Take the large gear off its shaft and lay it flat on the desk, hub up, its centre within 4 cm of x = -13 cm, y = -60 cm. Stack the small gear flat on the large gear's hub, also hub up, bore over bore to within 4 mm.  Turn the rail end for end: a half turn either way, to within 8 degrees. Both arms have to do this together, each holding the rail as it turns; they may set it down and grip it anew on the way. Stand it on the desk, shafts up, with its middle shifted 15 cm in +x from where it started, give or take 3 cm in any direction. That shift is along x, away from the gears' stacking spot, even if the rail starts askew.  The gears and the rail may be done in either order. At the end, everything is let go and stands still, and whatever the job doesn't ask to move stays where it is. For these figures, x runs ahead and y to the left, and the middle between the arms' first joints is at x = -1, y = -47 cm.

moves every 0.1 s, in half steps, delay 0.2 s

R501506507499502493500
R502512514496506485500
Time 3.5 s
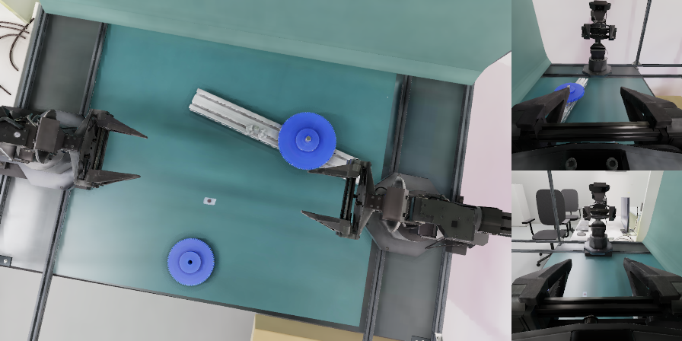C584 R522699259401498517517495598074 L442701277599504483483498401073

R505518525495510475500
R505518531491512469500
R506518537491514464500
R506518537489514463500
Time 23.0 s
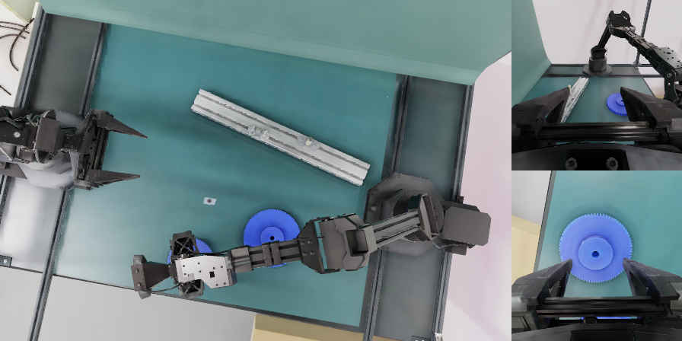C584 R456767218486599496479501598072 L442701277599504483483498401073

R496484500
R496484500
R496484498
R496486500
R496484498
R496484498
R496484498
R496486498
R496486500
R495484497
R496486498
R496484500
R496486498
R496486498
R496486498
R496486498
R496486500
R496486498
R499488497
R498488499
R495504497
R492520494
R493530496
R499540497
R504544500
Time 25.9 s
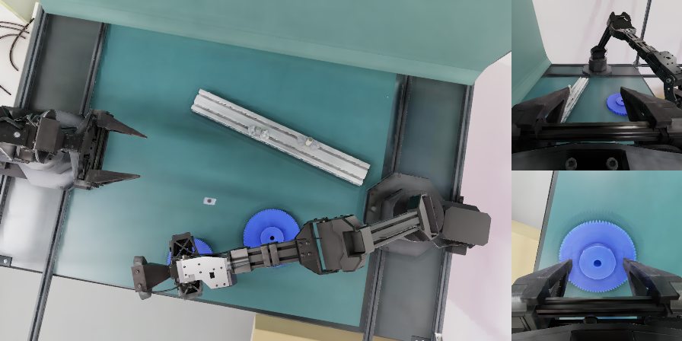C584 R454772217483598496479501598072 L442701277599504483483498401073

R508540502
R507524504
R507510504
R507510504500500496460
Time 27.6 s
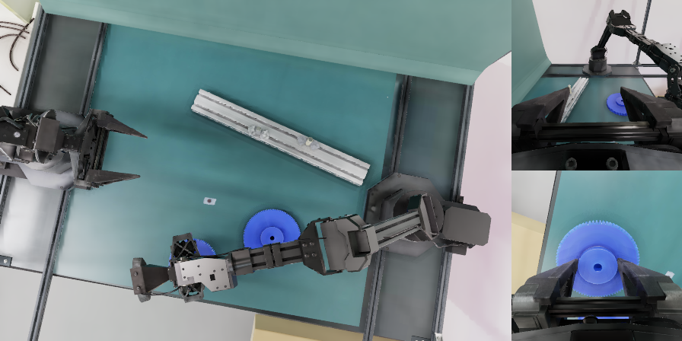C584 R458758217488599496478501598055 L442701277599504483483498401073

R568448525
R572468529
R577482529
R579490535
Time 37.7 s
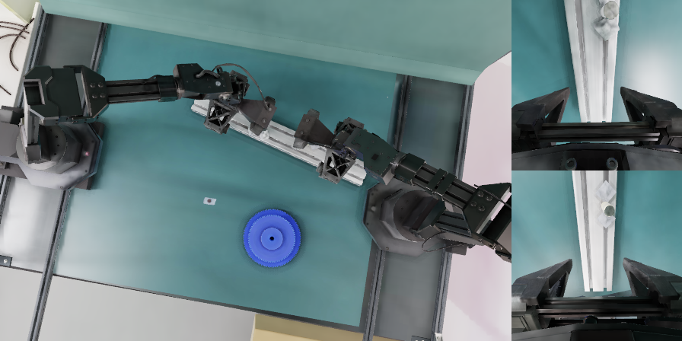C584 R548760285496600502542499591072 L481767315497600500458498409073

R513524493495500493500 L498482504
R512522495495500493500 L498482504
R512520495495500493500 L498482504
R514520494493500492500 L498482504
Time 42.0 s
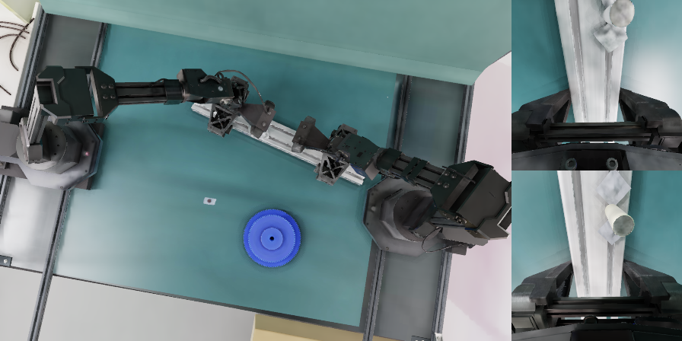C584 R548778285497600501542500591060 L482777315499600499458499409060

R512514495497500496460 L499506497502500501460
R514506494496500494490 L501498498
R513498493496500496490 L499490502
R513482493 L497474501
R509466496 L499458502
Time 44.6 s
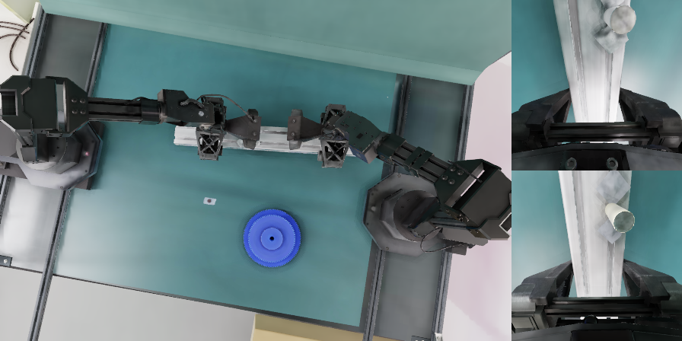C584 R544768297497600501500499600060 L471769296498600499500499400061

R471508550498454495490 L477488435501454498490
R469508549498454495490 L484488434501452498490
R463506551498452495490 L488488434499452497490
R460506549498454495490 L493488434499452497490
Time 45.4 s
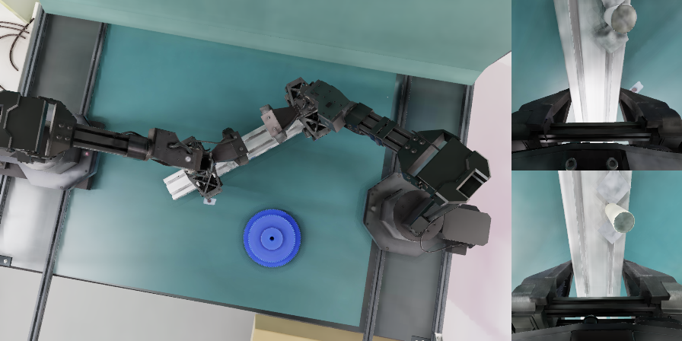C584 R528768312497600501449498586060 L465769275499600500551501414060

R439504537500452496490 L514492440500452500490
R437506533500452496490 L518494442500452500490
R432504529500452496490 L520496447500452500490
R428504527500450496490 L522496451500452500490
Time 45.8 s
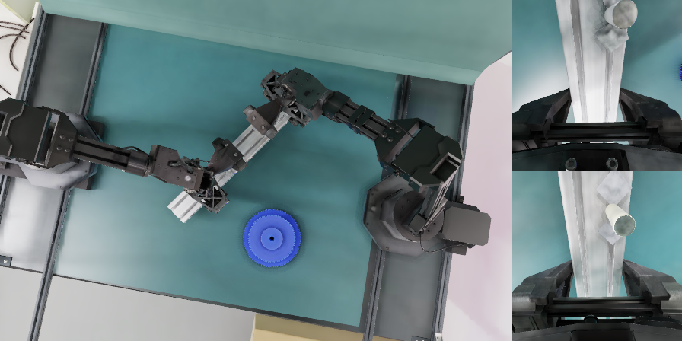C584 R515768319498600500424498566060 L467767264499600500576501435060

R426502523500452496490 L526496457500452500490
R426500519500452496490 L528496458500452500490
R452500512499468497490 L519494471500468500490
R454508506499470497490 L519502476500470500490
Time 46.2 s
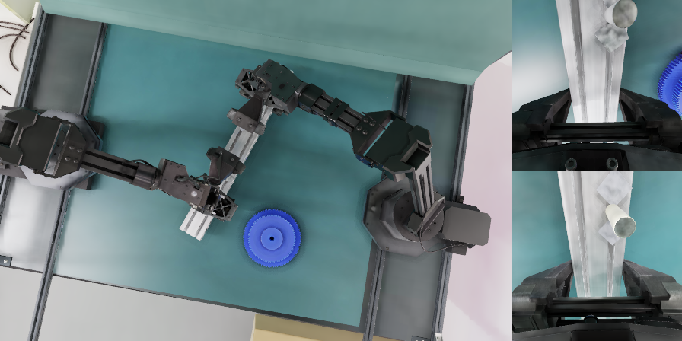C584 R501769323498600500409498541060 L471768256499600500591500459060

R450512506499468497490 L521508479500468500490
R454512506499470497490 L519508480500472500490
R468520502499478497490 L512516484500480500490
R481526502499486497490 L508522488500486500490
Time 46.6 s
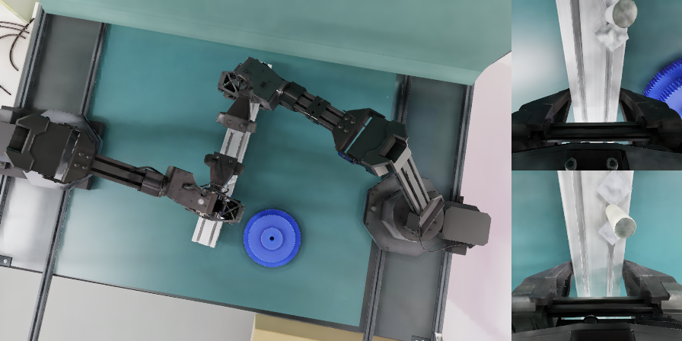C584 R493770324498600500404499527060 L473769253499600499596500473060

R487528503501490498490 L509526491501490498490
R490522502501492498490 L504522491500492500490
R495516502501494498490 L501520494
R498512504 L502514496
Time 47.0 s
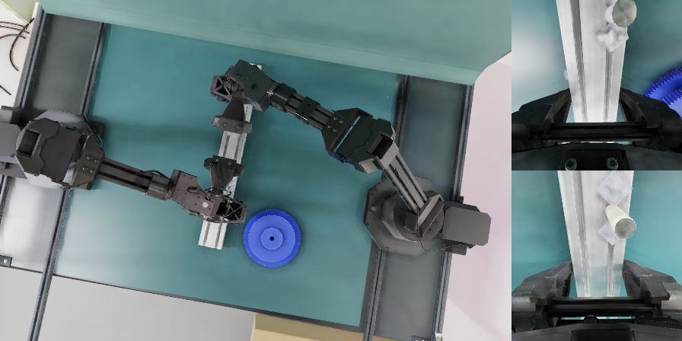C584 R489775324499600499402499520060 L475774252500600499598500480060

R499512502 L502512496
R498510504 L499514497
R501514503 L499516497
R499516502 L497516496
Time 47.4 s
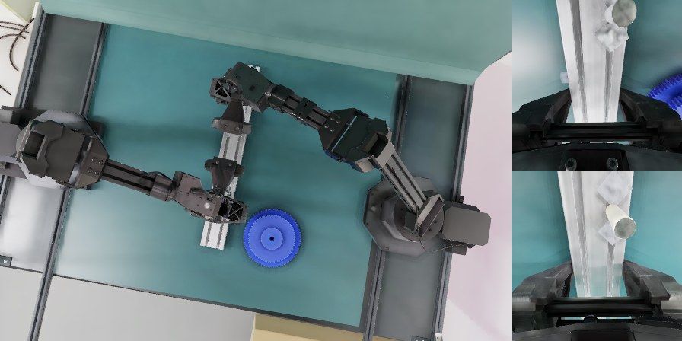C584 R489778324499600499402500519060 L475776252500600499598500482060

R501516503500498500514 L498514499502498501514
R501518503500498500514 L497514496502498501514
R501516503500498500512 L497514496501498503512
R507516499 L496508498
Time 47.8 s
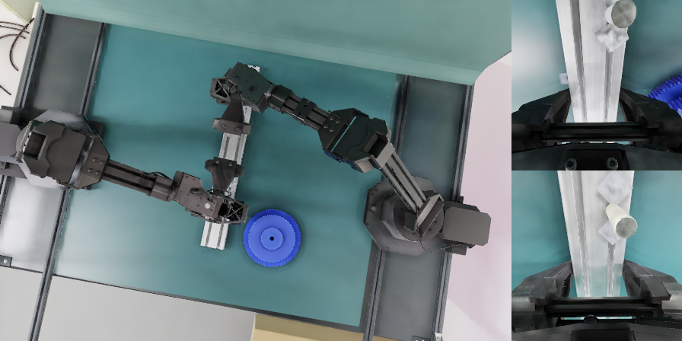C584 R488778325498600501402498518071 L475778252500600499598500483071

R508514497 L498506499
R509514500 L498506499
R510516498 L499504497
R510516498 L499504497
R510516498 L499504497
R509516500
R509516500 L499504497
R510516498 L499502497
R510514498
R510516498
R510514498
R510514498 L499502497
R509516500 L499504497
R509514500
R510514498 L498504499
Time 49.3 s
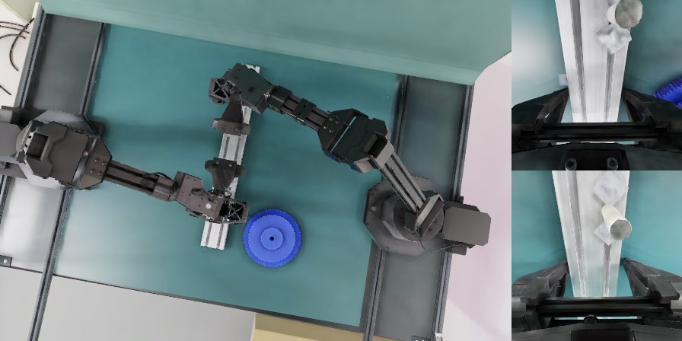C584 R487778325498600501402498518073 L475778252499600499599501483073

R509514500
R510500498 L500488500
R509484500 L500472500
R507460499 L501448498
R504436500 L505424498
R499408506502506501500 L505406498498500495500
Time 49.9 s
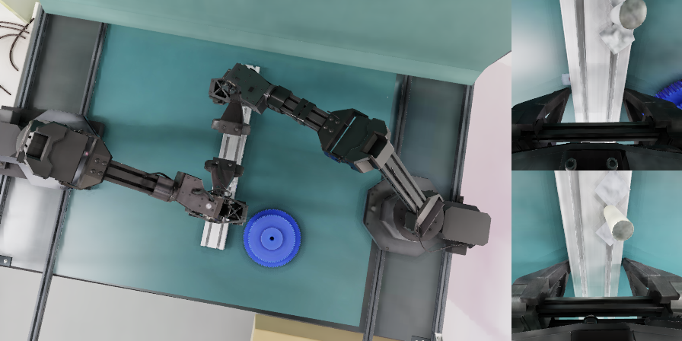C584 R488778324500600500402500518073 L474777252497600500599503483073

R496392507503514504500 L503398499499500493500
R505398503503528504500 L487410504499500493500
R514410498503540504500 L475424510
R529428492503544504500 L460446518
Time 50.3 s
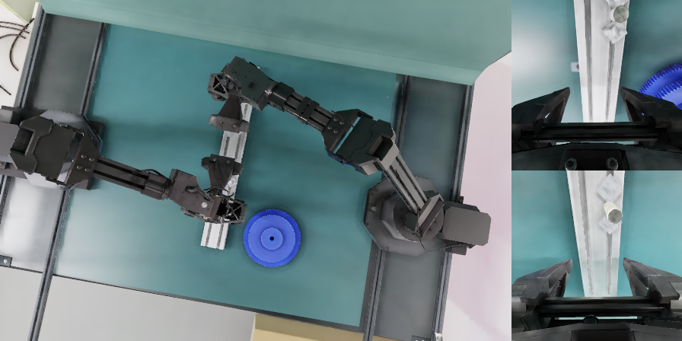C584 R489767324502600499403502523073 L473765252497600500599503483073

R543444486501546503500 L448466523
R556460481501548503500 L445476526
R560470478501548503500 L445480529
R559478476501548503500 L450482538
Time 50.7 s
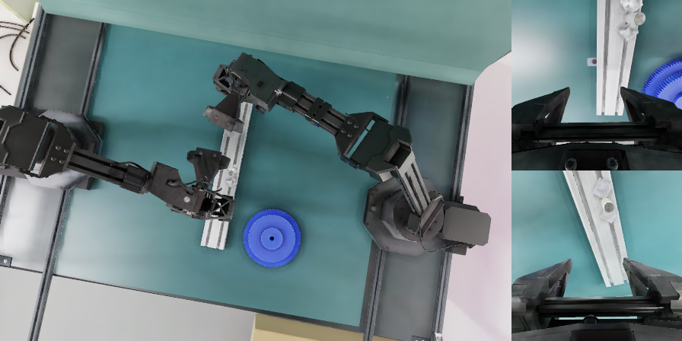C584 R494757321501600499412501548073 L466757255498600500599502483073

R557480470499546502500 L452486543
R554482464499546502500 L457488550
R547484459499548502500 L462488555
R540486451500548500500 L471490559
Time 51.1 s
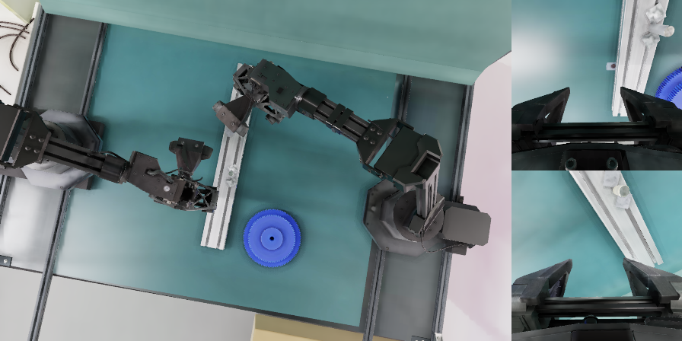C584 R505754316501600500433501574073 L456755261499600500599501483073

R534488445500546500500 L479492561
R524490438500544500500 L486496564
R515494434499544502500 L491496567
R509496433499544502500 L497496565
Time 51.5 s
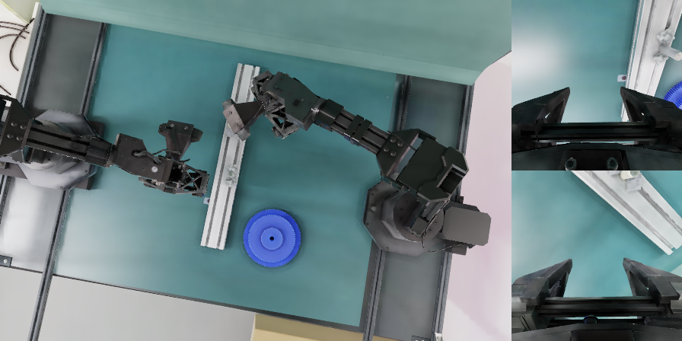C584 R511753309501600500456500590073 L453754270499600499599501483073

R502496434500544500500 L501500565
R496498431500544500500 L505500565
R494498432499544502500 L507498566
R495500435500544500500 L508498564
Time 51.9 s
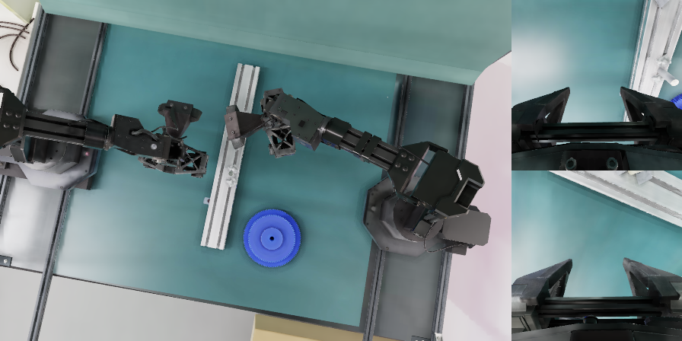C584 R512752298500600500485500599073 L453753281499600499599500483073

R494500437498544499500 L508498564
R492500436498544499500 L513500564
R492500436500544500500 L514500565
R489500437500544500500 L517500564
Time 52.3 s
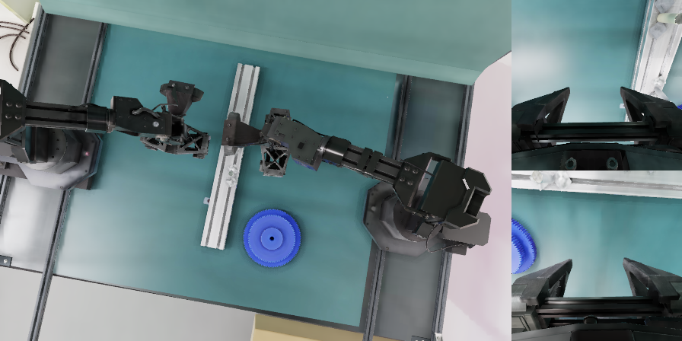C584 R510752287500600500514500599073 L454753292500600499599500483073

R486500435500542500500 L521502562
R481502439500542500500 L527502558
R476500441499544502500 L530500557
R469500446500544500500 L539498557
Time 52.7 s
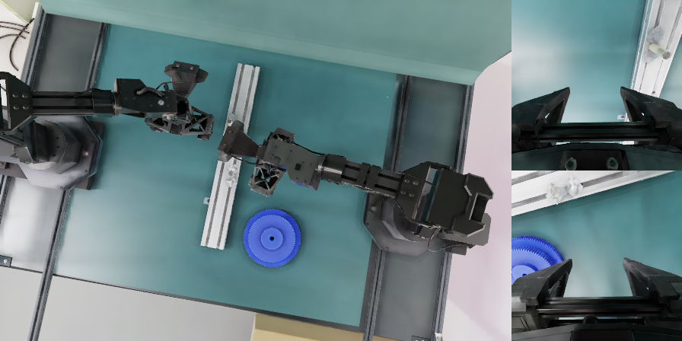C584 R508752275500600500542500591073 L456753303500600499599500483073

R460500451498544499500 L544500551
R450502457498544499500 L548500546
R448504461498544499500 L553498542
R444504468500544500500 L556498535
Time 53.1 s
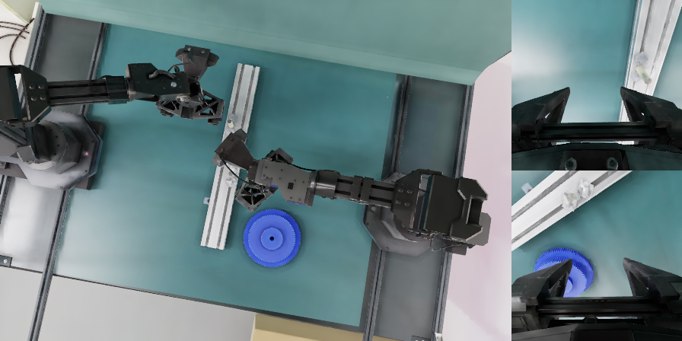C584 R502751266499600499567501574073 L463753311500600499599500483073

R440504472501544498500 L560498532
R437500478501544498500 L563498527500502500500
R437500482500544500500 L564496520
R436502486500544500500 L564498520
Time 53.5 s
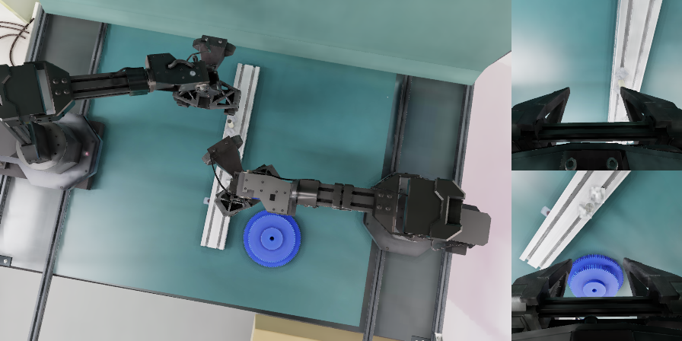C584 R493751260499600499586501551073 L472754317499600499599501483073

R435506488500544500500 L564498519
R444520488501544498500 L557514515
R454532488501540498500 L547524512
R470528494500528500500 L532518507
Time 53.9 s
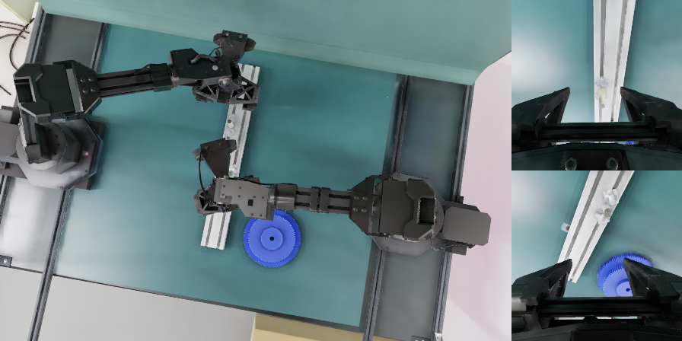C584 R482752258499600499597501524073 L483755320498600499599501483073

R481526497500522500500 L519518503
R489526499500522500500 L513518502
R493528501500522500500 L510520503
R495526502502518501500 L506518501
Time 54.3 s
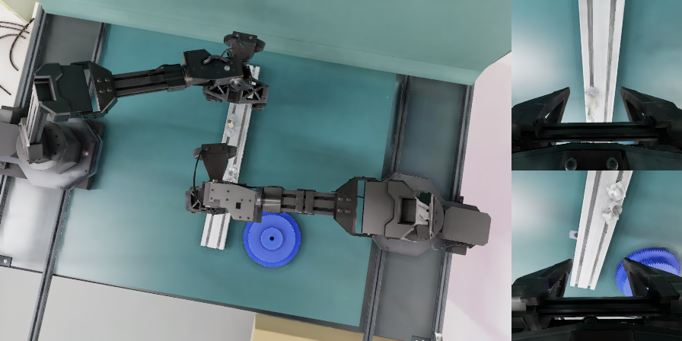C584 R478758256500600499600500503073 L487760321498600499599502483073

R498520499501512498500 L503512499
R503522499499512497500 L501514498
R504522500501516498500 L498514499
R505526498499518497500 L499516497
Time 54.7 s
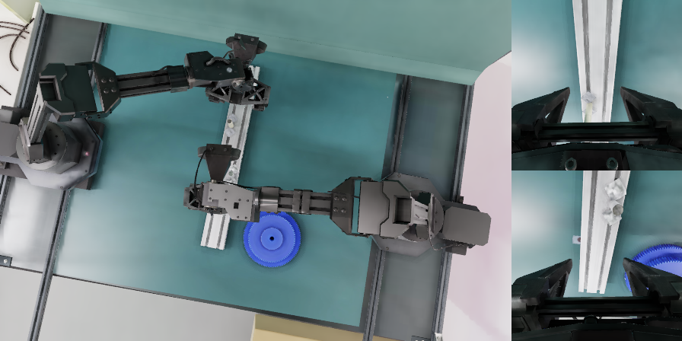C584 R476760257498600499600502494073 L488762321499600499599501483073

R504526500502518496500 L501516498
R507522499500510496500 L501510498
R507514499 L500504500
R505512498
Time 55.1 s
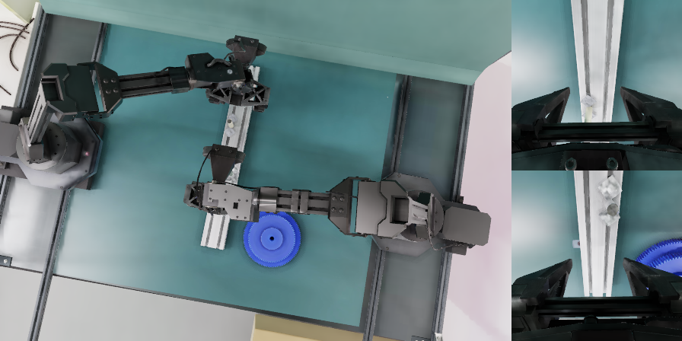C584 R476762257498600499599502483073 L488765321499600499599501483073

R506510501
R505510498
R506510501
R506510501
R506510501
R504508500
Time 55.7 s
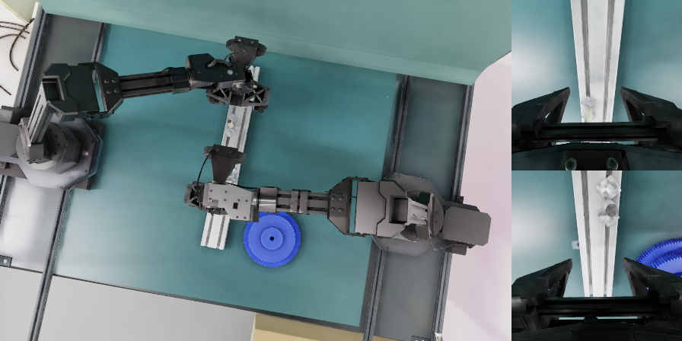C584 R476763257498600499598502482073 L488766321499600499599501483073

R505506498
R504506500
R505506498
R504506500
R504506500
R505506498
R504504500
R504506500
R504506500
R503506499
R503504499
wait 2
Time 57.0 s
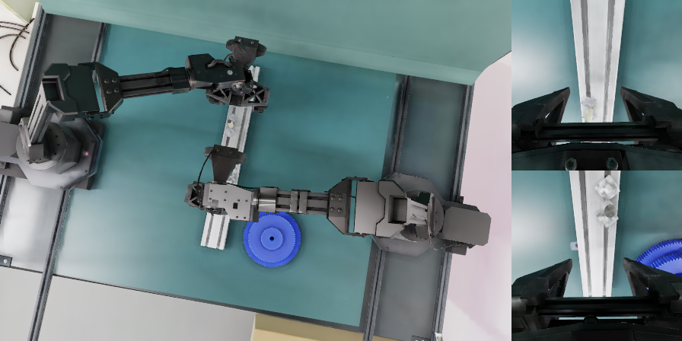C584 R477764256499600499598501482073 L488766321499600499598501483073

hold
R497516501500502500500 L509508500501502498500
R496532504 L519518498500504496500
R496540503 L514532498
R497540501 L504548497499502502500
R500540500 L496556498
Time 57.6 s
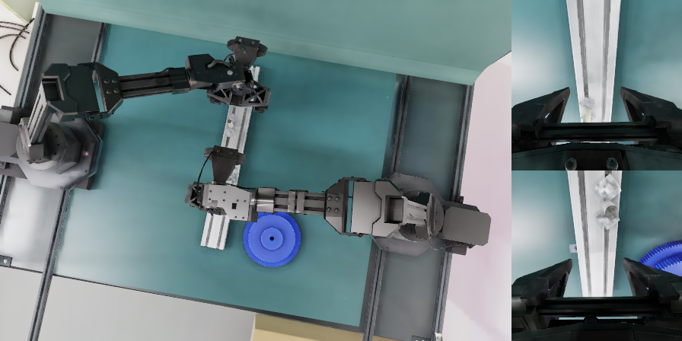C584 R476767256500600499598500482073 L489766321501600499598499481073

R497538501 L493560496499500506500
R499532502 L495554497
R499528502 L496546500
R500520500 L496540498
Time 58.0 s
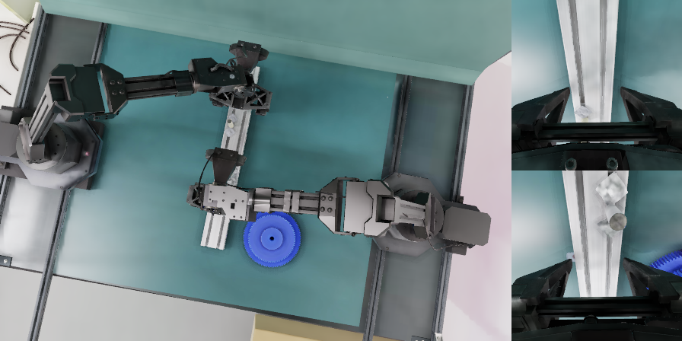C584 R476775257500600499598500481073 L490772321501600499598499481073

R500516500 L494536499
R499510502500502500460 L494530499498500504460
R499504502500502500460 L494526499498500504460
R500502500500502500460 L498522499499500502460
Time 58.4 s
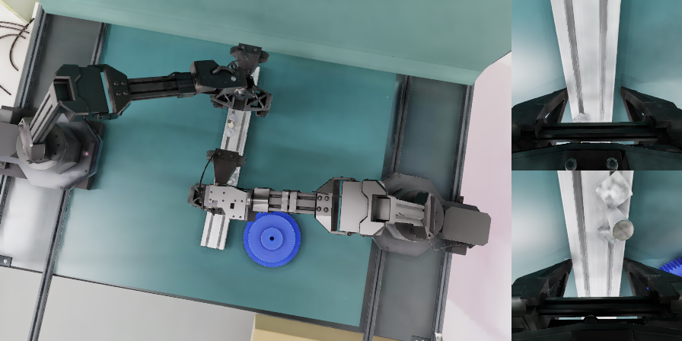C584 R476778257500600499598500481066 L490775321501600500598499481067

R497500501502502501460 L499520497499500502460
R499500502502502501460 L501522498499500502460
R500494500 L498512499
R499484502 L500504500
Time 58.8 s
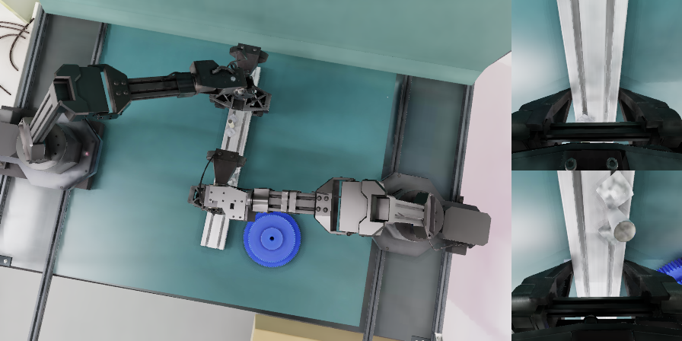C584 R476778257500600499598500481060 L489775321500600500598500481060

R497468501 L499490502
R498452499 L499474502
R497438501 L497460501
R494428504 L499450502
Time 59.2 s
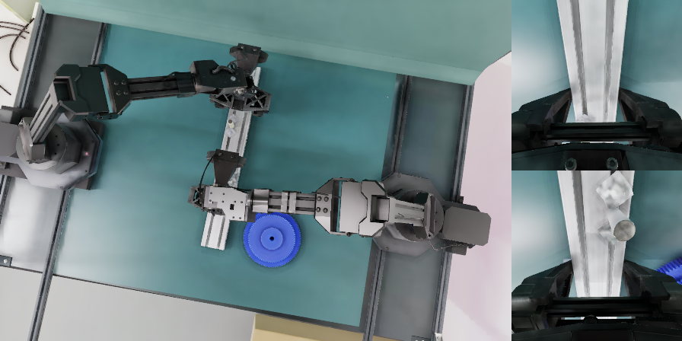C584 R477778256501600500598499481060 L489775321500600499598499481060

R493438505499502506490 L497464505
R493452505499502506490 L499478506
R493464505499504506490 L500488504
R492464507499504506490 L500490504
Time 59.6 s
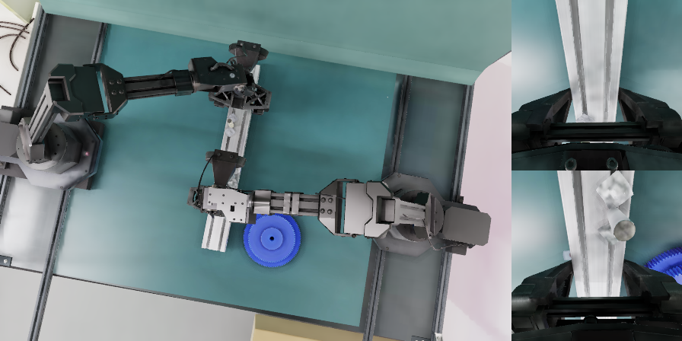C584 R477773256502600500598498482060 L489770320500600498598500482060

R492466507500504504490 L502490505
R492466507 L501490507
R490464506499502506490 L500490504
R490466506499504506490 L499490506
R490468506499504506490 L499492506
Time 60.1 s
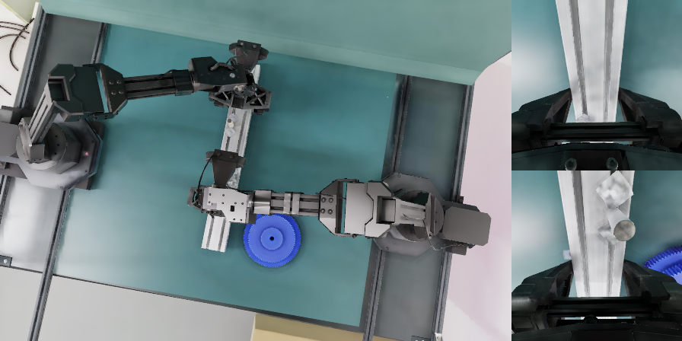C584 R477772256502600500598498482060 L489769320500600498598500482060

R490468506499502506490 L500492504
R492444507499504506490 L500468504
R490420506499502506490 L499444506
R512398508499492506490 L496422512502490501490
R534390512499482506490 L494412517503480499490
R557414520499470506490 L491436527503468499490
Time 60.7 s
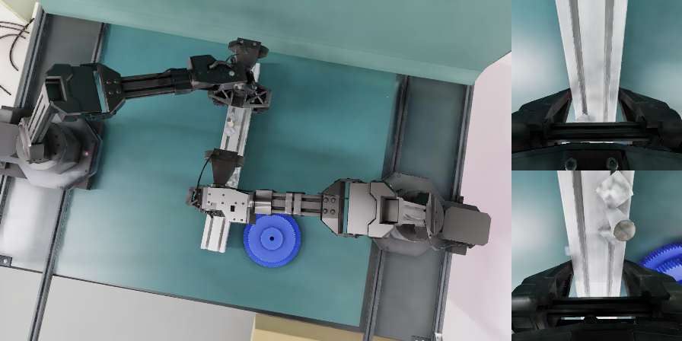C584 R477768255502600500598498483060 L489765320499600498598500482061

R571444529500462504490 L489462535503460499490
R556466526500472504490 L492484530503470499490
R555472529501472507490 L491490527503470499490
R562476533501468507490 L489492526501466498490
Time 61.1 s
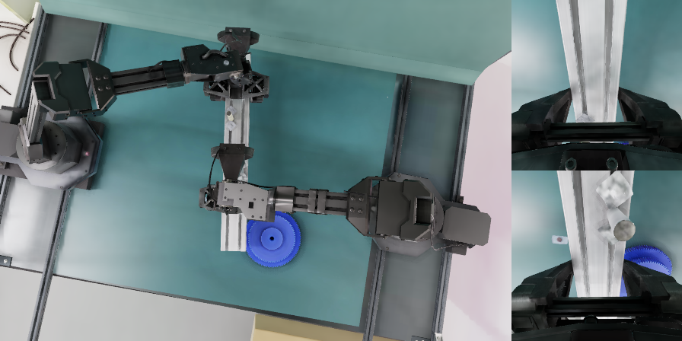C584 R487758257502600499600498501060 L487756323499600498600501500061

R554474531501470507490 L491492527501470498490
R555476538501472507490 L490492529500470500490
R557478542501470507490 L491492527503466499490
R553480542502472505490 L491492527503468499490
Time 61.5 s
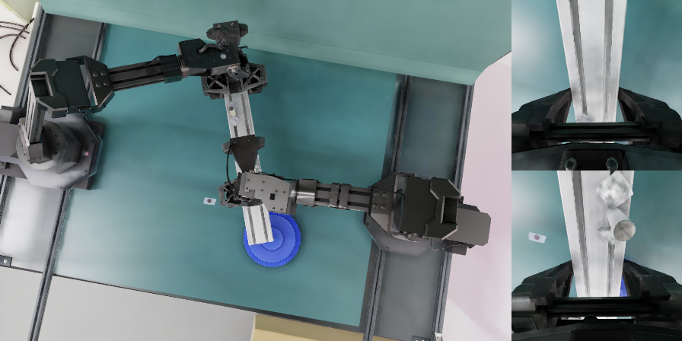C584 R500758262502600499598498521060 L486756326500600498598501521061

R552480548501472507490 L492492530503470499490
R555480552501470507490 L492494530500468500490
R554482554501470507490 L492494530500468500490
R551482554502472505490 L496494531501470498490
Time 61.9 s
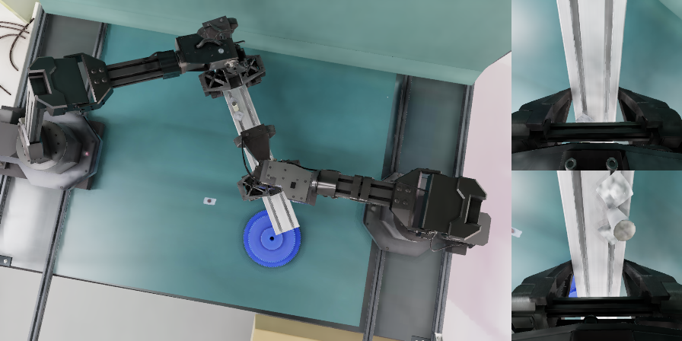C584 R511757269502600498592499540060 L484756330500600498592501540061

R552484557502472505490 L498494530503470499490
R551486559502474505490 L500494531503470499490
R548486564502472505490 L502494532503470499490
R550486565502472505490 L505496531501472498490
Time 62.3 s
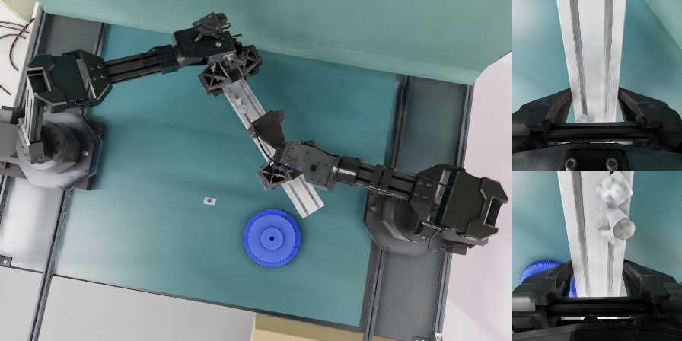C584 R519757277502600499584499555060 L484756332500600498584501554061

R548488564502476505490 L505500531501472498490
R548494564500476504490 L507502530501474498490
R548494566500476504490 L509506531502474501490
R546496565500478504490 L511506532502474501490
